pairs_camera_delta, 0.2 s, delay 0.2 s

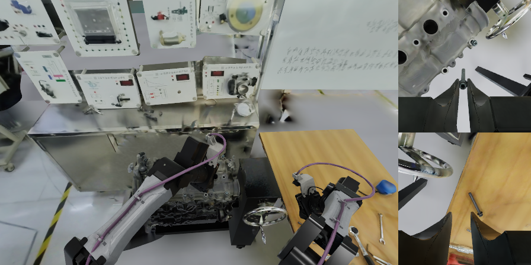R 402 312 780, -16 31 94, 91 -31 26, 23. L 39 177 698, 54 21 81, 74 35 -58, 9. Camera 888, -1 -70 -72

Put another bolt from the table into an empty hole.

R: position x=+25 y=+28 z=+25 rotation rx=-7.3 ry=-10.4 rz=-17.5 grip=+1 | L: position x=-11 y=+14 z=+2 rotation rx=+9.7 ry=-7.3 rz=+6.3 grip=-9
